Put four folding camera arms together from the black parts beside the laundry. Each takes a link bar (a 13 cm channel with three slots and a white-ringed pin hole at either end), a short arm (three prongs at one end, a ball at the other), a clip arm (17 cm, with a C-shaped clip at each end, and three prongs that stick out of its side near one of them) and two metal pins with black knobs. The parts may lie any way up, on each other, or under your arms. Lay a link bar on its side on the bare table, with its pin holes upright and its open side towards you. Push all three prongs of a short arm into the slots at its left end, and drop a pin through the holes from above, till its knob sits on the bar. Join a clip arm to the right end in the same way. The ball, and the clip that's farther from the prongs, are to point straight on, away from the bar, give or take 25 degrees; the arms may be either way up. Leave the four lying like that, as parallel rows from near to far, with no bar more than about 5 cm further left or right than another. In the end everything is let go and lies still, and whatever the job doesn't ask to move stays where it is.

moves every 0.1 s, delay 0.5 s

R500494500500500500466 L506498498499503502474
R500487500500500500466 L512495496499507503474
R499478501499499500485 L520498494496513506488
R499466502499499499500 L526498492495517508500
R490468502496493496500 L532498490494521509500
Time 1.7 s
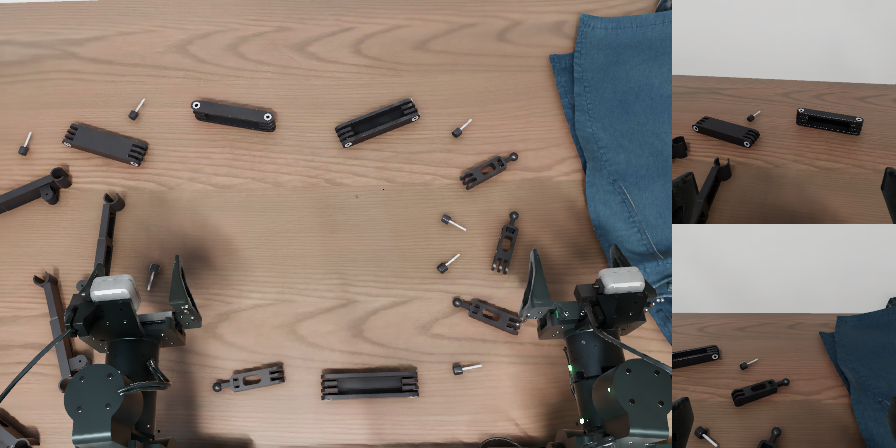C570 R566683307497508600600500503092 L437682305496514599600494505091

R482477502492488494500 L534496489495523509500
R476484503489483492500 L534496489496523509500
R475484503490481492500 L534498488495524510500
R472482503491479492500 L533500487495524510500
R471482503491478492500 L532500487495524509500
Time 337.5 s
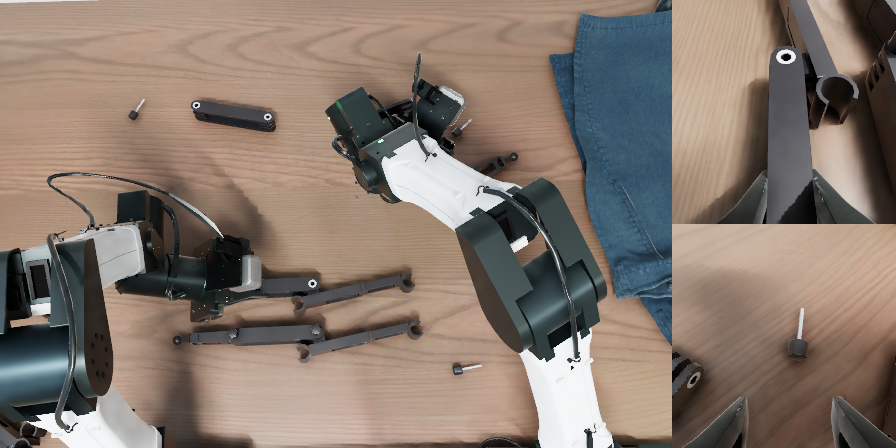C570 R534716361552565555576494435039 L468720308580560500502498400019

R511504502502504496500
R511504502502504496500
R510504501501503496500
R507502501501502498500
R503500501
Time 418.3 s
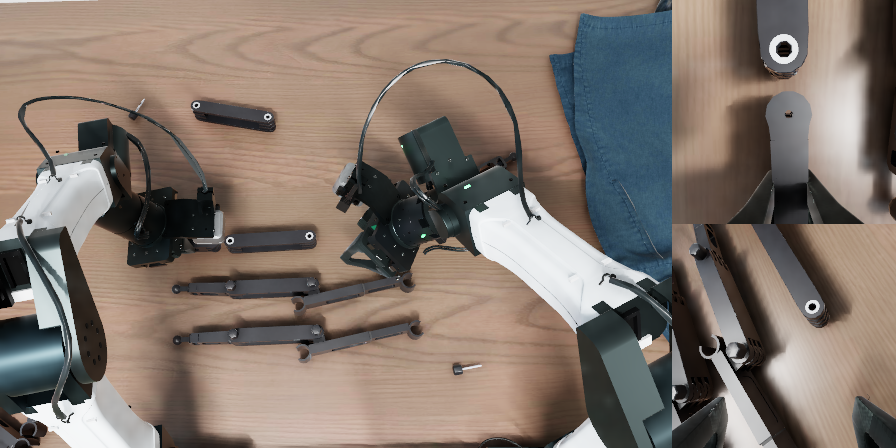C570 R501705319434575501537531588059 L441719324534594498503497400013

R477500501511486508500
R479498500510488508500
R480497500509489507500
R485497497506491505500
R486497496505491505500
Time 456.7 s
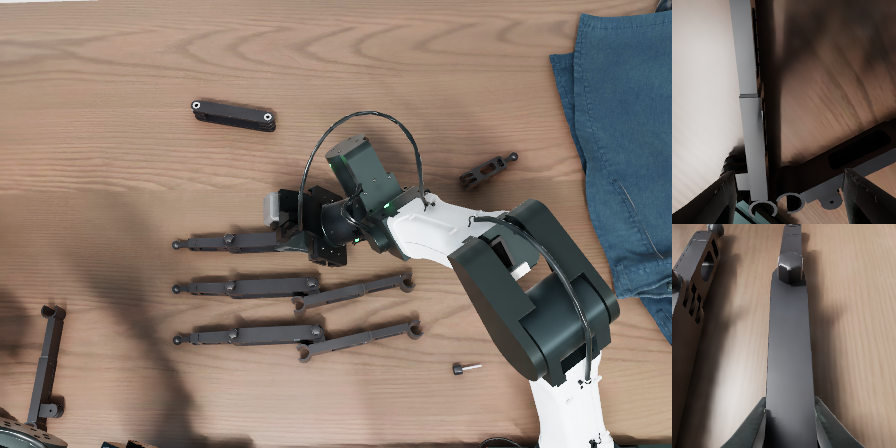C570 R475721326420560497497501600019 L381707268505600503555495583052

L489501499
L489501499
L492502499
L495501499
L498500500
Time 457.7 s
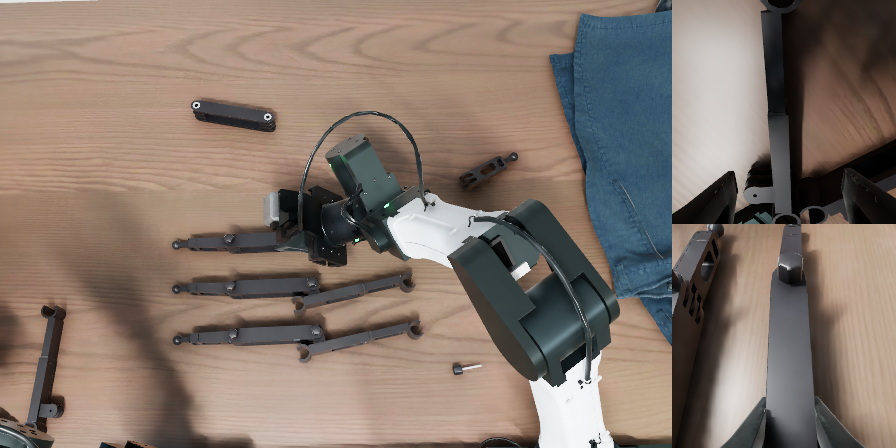C570 R475721326420560497497501600019 L377708266502600501557498582052

L500504499
L500509497
L505514496499499498500
L512518495499499495500
L515522495498500494500
L513522496499500495500
L512521497499500496500
L513519497499500496500
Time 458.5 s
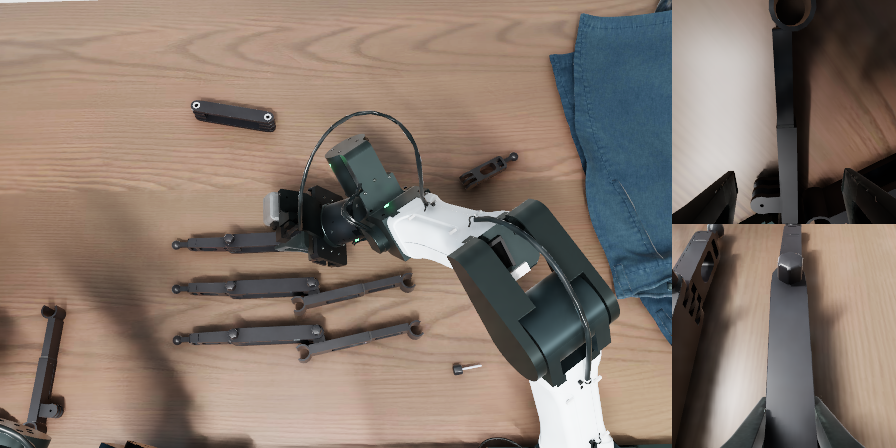C570 R475721326420560497497501600019 L375708266500600502557499582052

L513517497499500496500
L511515498499500496500
L510515498499500497500
L509515498
L509514498500500498500
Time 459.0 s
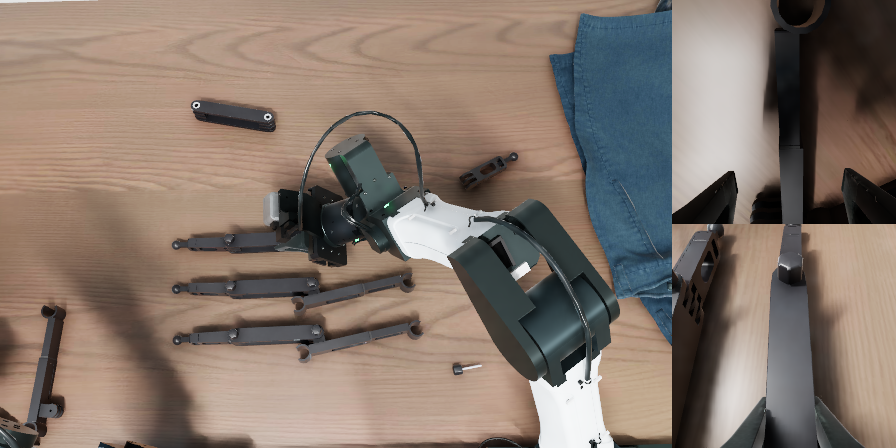C570 R475721326420560497497501600019 L375714266501600501557499582052

L510512498
L512509497499500497500
L513507497499500496500
L512507497499500496500
L512507497499500496493
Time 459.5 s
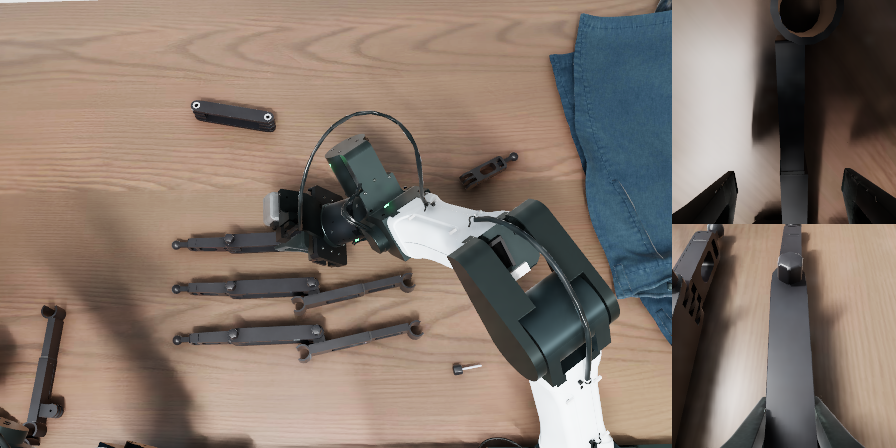C570 R475721326420560497497501600019 L374718266500600502557499582052

L512507497499500496493
L510506498499500497486
L506503499500500498486
L503501500500500499486
L502501501500500499486
L502501500500500499486
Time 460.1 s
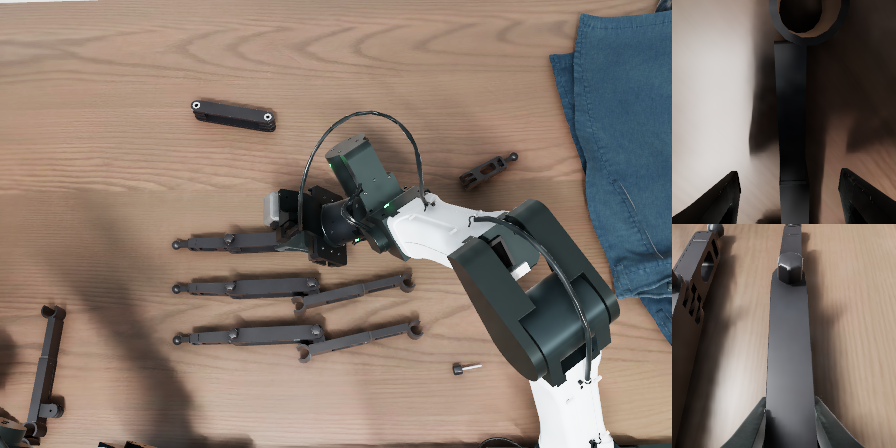C570 R475721326420560497497501600019 L375720266500600501557499582048

L501500500500500500486
L501500501500500500489
L501500501500500500492
L500499500500500500493
L500499500500500500495
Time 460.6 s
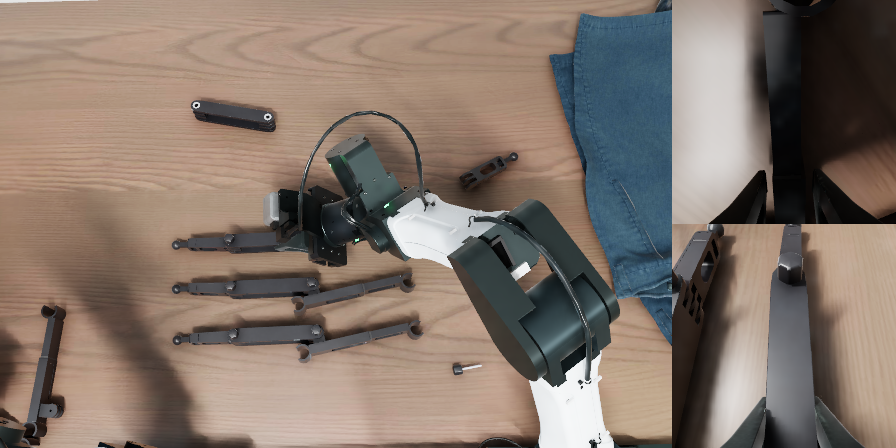C570 R475721326420560497497501600019 L376721266502600501557498582020

R500500500500500500534 L498492501501500502495
R500500500500500500534 L495485503501500503490
R500501500500500499518 L491475504502500505490
L488466505502500507490
R501494502501500500500 L484454509504501511490
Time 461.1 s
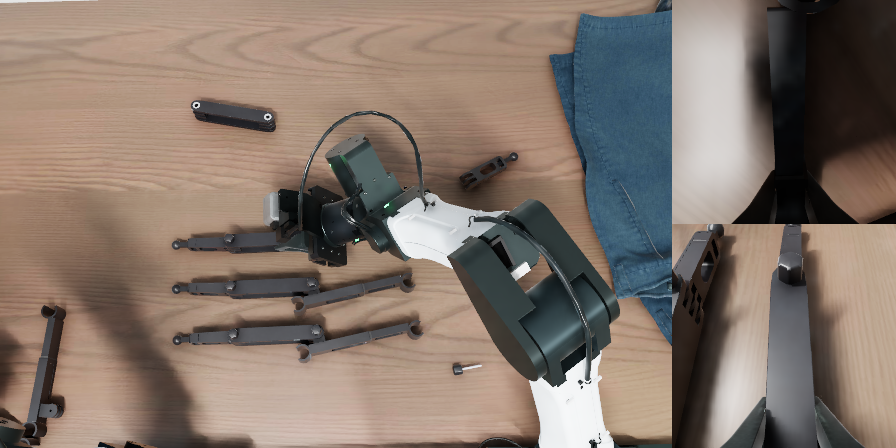C570 R475721326420560497497501600019 L376721266502600501557498582011

R502487503502500501500 L485447512505502512490
R502486503 L487456511504502511490
R501481503503500501500 L501467513503507508490
R502480503 L518474514501511504490
R502479503503500501500 L526476514501514503490
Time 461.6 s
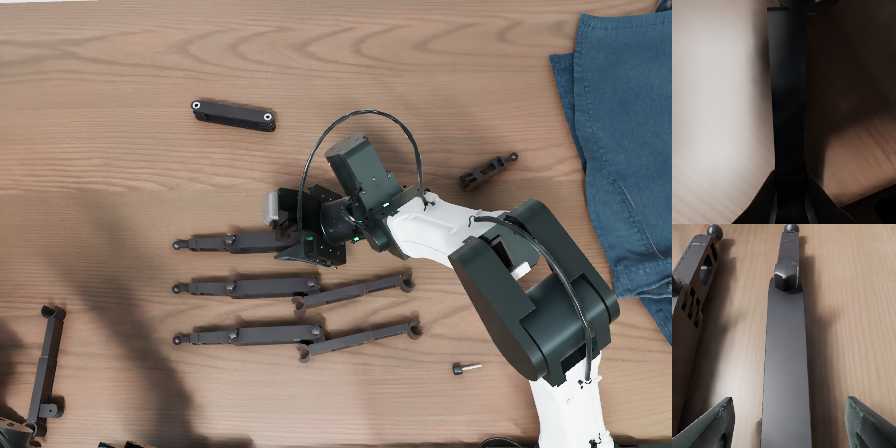C570 R475720326420559497497500600052 L378717265504600500557498582010

R503470505504500502500 L531479515501517503490
R505463505505500502500 L534482516501520503490
R504467505505500502500 L526485514501517503490
R515470505504502500500 L525485513502517503490
R528477504502504497500 L528486514502518502490
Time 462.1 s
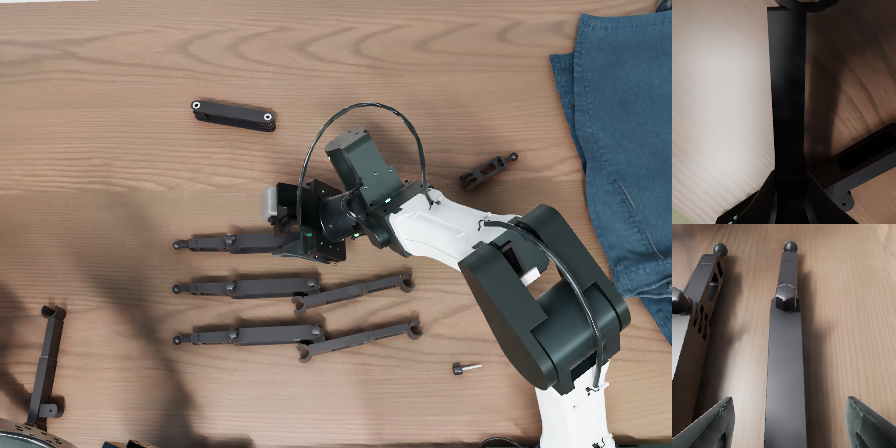C570 R474715326419559498497499600052 L381705269499600502563499578010

R529482504502504497500 L526487513502517502490
R534492506504504494500 L527489512501517502490
R539507504504503490500 L531492510500517501490
R541515505504503488500 L531493509500516500490
R545518506505503487500 L529495510500516500490
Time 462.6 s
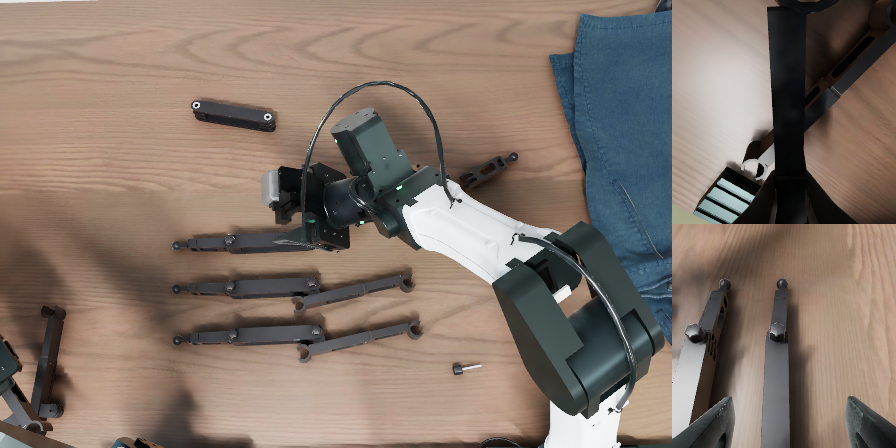C570 R477703327418558501498496600052 L394699274499600502579499561010

R547519505504503485500 L530498511500517500490
R545519504504502486500 L529499511500516500490
R546517505504501486500 L529498510501515501490
R547516504504501485500 L530497511501515501490
R545513505504500486500 L528497510501513501490
